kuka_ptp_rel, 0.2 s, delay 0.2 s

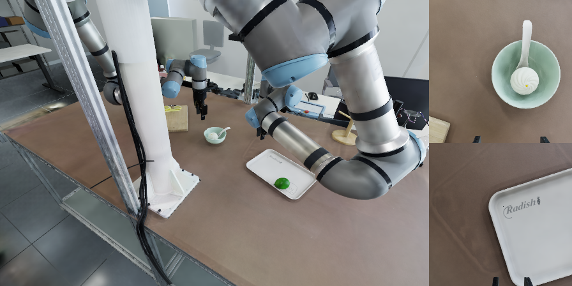R joints 42 -77 121 -97 118 93, 398 -319 167, -1 0 -100, -59 -81 0, 29. L joints -30 -139 -102 -71 -110 -34, 394 40 176, 0 0 -100, -57 -82 0, 68. Camera -455 -554 788, 68 40 -62, 51 -86 0

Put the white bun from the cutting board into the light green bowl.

R: GRIP(30.1)
L: GRIP(67.7)
